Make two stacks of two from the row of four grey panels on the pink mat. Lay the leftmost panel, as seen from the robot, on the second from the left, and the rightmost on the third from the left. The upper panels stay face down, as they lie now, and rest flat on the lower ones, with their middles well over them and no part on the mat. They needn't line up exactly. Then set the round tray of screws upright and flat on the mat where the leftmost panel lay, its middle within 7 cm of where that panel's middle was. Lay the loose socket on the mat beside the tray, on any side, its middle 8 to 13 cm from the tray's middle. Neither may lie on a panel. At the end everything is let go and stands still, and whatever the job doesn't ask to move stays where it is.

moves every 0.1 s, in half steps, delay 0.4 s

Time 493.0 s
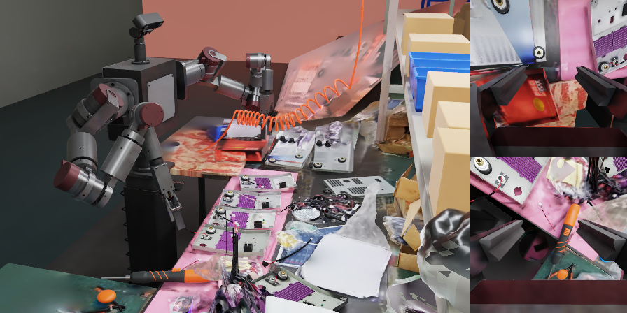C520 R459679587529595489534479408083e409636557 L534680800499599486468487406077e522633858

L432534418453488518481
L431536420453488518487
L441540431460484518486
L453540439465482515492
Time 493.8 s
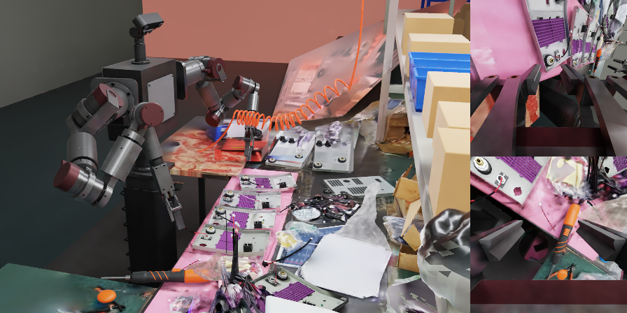C520 R460679587529595489534479408083e409636557 L512690766491568427486426434033e480658868

L497510495497494503500
L499504498
hold
hold
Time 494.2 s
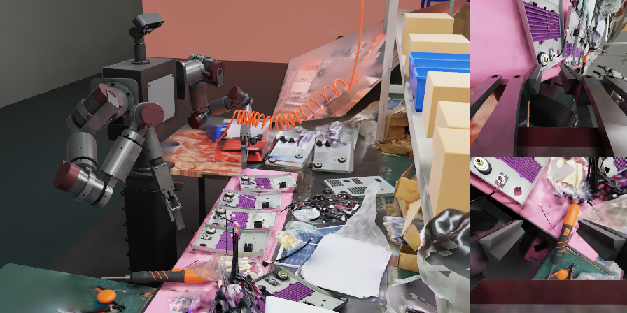C520 R460679587529595489534479408083e409636557 L509695760496557418495418443031e461663865

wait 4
L501512498
L504524495
L504532493499502502500
L503536490
L502526494
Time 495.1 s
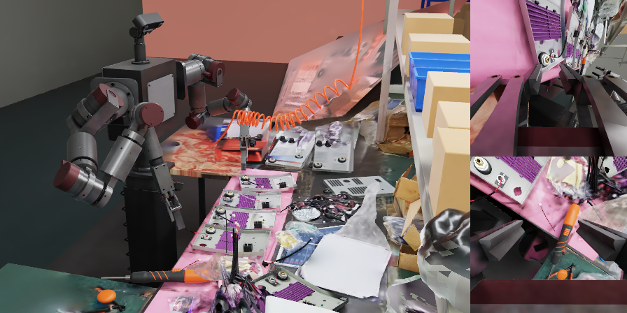C520 R460679587529595489534479408083e409636557 L509696759497556417497417444031e459664864

L499512498
L501504498
hold
hold
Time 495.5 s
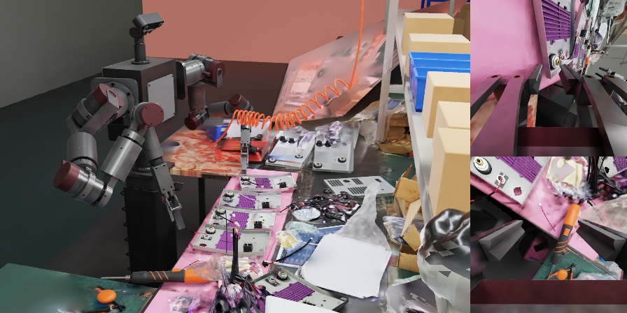C520 R460679587529595489534479408083e409636557 L509704759496556418498417444031e458664862

hold
L500502500
L500504500
L500504500
